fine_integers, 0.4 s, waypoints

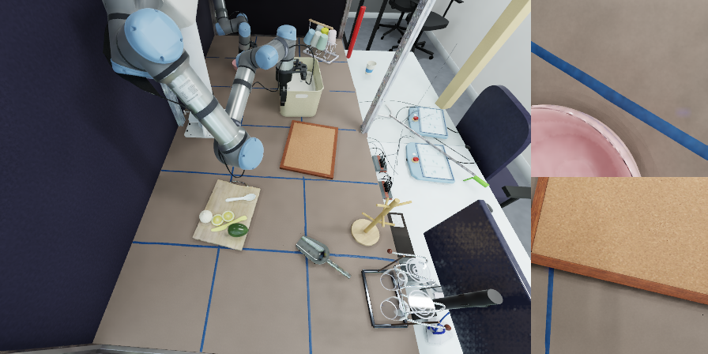R 453 -147 315, 0 -1 -100, 5 -100 1, 74. L 158 577 60, -12 23 -97, 47 -84 -26, 35. Camera 425 -1094 1037, -3 56 -83, 100 6 0
45286,-14728,31538,31355,767,-24,7386,15757,57741,5955,-27914,-7287,897,3478

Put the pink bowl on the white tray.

45286,-14735,31525,31351,768,9,7441,15800,57642,5815,-27910,-7296,902,3
